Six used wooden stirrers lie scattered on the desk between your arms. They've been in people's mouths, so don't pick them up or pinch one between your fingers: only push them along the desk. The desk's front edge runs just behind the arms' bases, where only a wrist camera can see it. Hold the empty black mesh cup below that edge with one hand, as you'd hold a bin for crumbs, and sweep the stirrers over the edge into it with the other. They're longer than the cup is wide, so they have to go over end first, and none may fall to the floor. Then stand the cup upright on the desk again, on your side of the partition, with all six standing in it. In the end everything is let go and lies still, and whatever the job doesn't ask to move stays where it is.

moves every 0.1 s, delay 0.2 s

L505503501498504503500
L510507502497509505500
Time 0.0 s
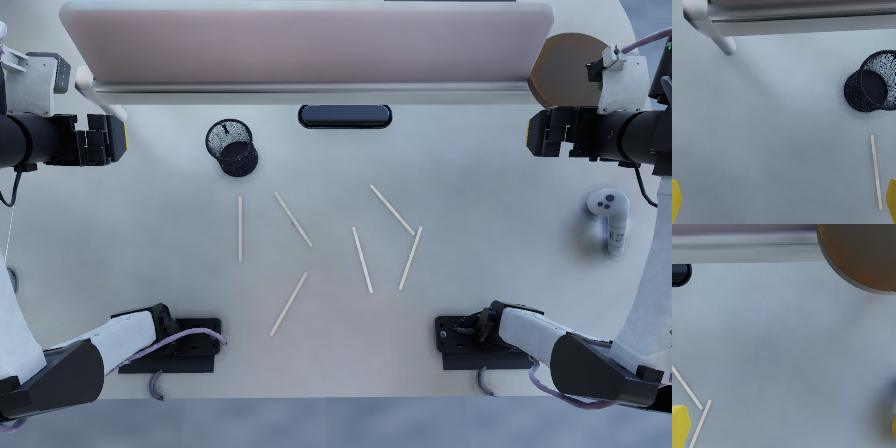C575 R589635329499588547600501501094 L416631329501587549600499500094

L521515505493520511489
L529522506489530517489
L534528507486537522484
L534530508486540525489
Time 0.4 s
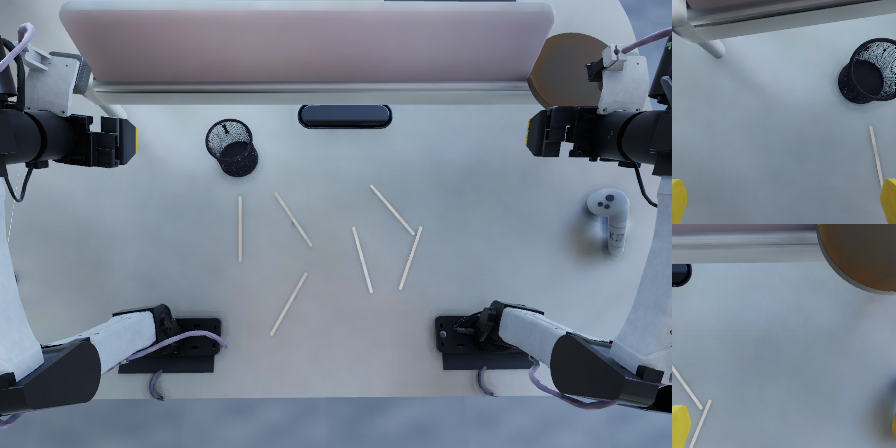C575 R589635329499588547600501501094 L422634330503590544599504487086

L531529508487542526485
L530528508487542527489
L528528509487543527483
L527526511488544527488
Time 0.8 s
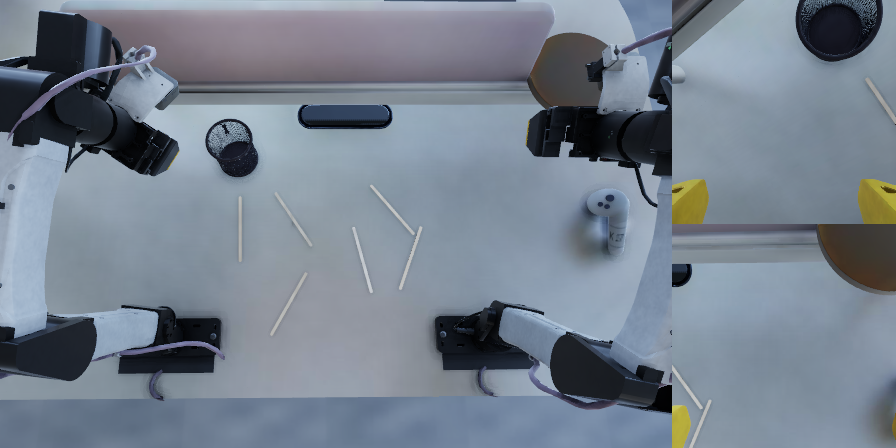C575 R589635329499588547600501501094 L436645331498596527581518444066

L525523513489545526483
L525520514489545525488
L523520515489546525494
L522522516489546524500
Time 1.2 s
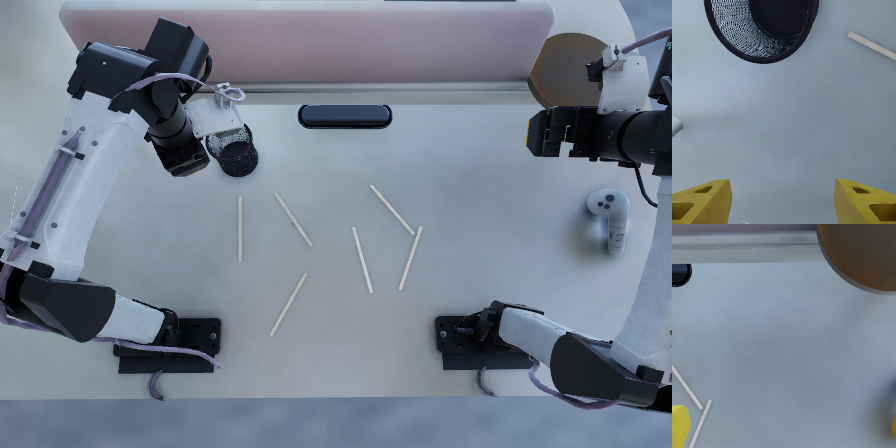C575 R589635329499588547600501501094 L447659331482598513542519411043

L517522515489544523500
L513522515490542522500
L507519515492536518500
L503519514493531516500
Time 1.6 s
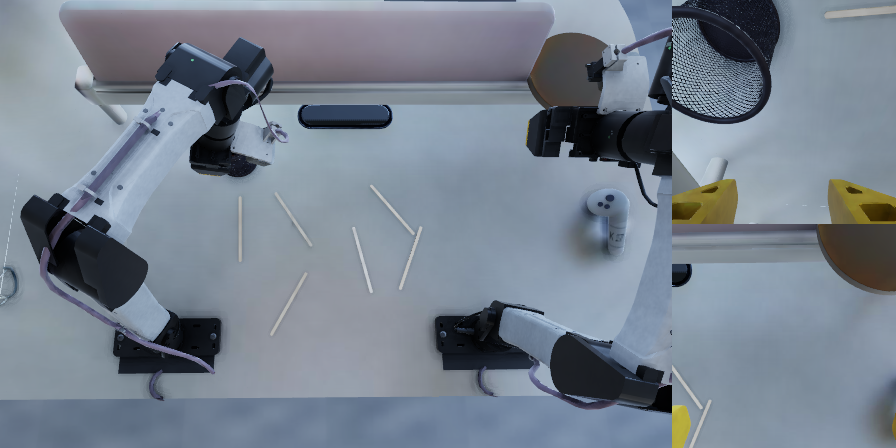C575 R589635329499588547600501501094 L453670331465593509494508400040

L497517509494522513500
L495516505495516510500
L496510503497510506500
L498505502498506504500
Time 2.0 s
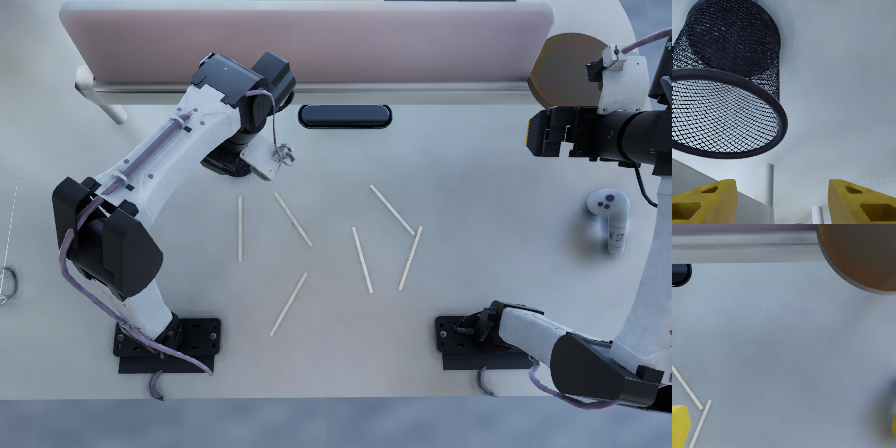C575 R589635329499588547600501501094 L453676334456589514466498406040

L499502502499503503500
L500501502
L500502502
L501502502
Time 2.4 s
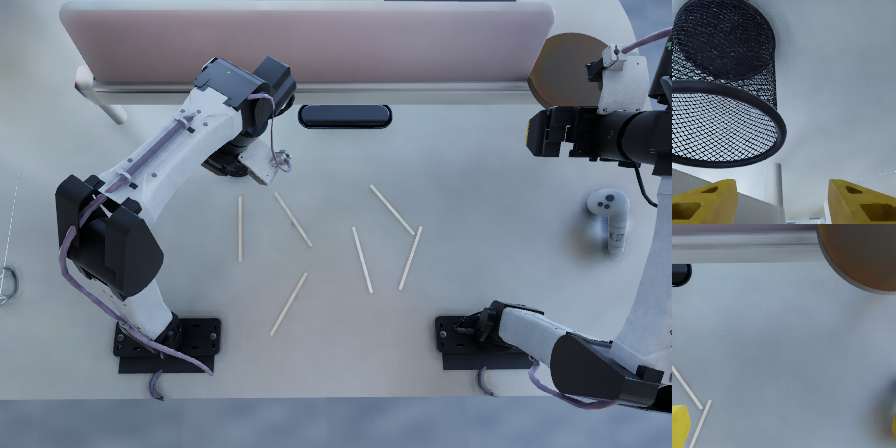C575 R589635329499588547600501501094 L452677334454588515461495408040

L501501502
L501501502
L501501502
L501501503
L501502503
L501502503
L501501502
L501501502
L501501502
L501501502
L501501502
L501501502
L501501502
L501501502
L501501502
L501500502
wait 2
